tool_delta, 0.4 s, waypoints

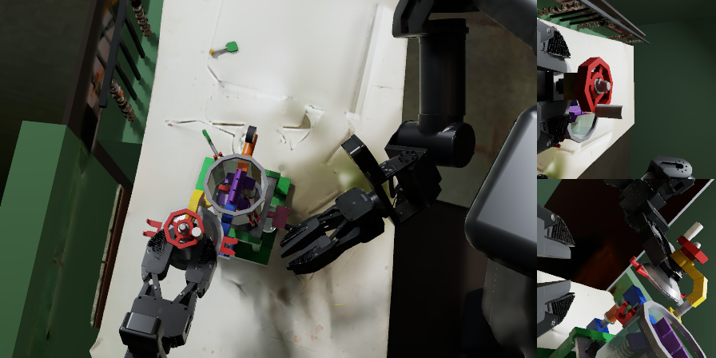R 35 941 154, -85 18 -49, -24 70 67, 25. L -125 866 173, 21 25 95, 98 0 -22, 31. Camera 1105, 0 96 30, 100 0 0

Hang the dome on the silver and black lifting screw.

R500500500500501500501 L497500500500500500488
